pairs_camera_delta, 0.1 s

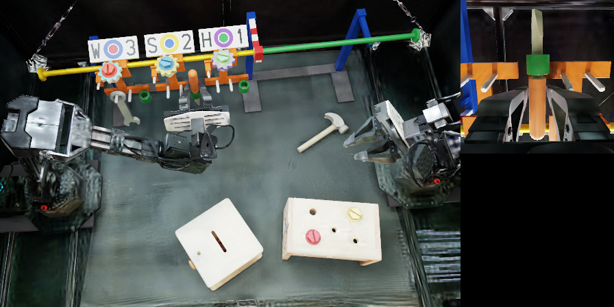R 259 -7 799, -76 36 54, 63 61 47, 37. L -87 -163 941, -12 -80 58, -99 12 -4, 21. Camera 1003, -2 -37 -93

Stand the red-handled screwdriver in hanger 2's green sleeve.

R: position x=+0 y=+0 z=+0 rotation rx=+0.0 ry=+0.0 rz=-0.1 grip=+1 | L: position x=-1 y=+0 z=+3 rotation rx=+0.0 ry=-0.4 rz=+0.2 grip=+14
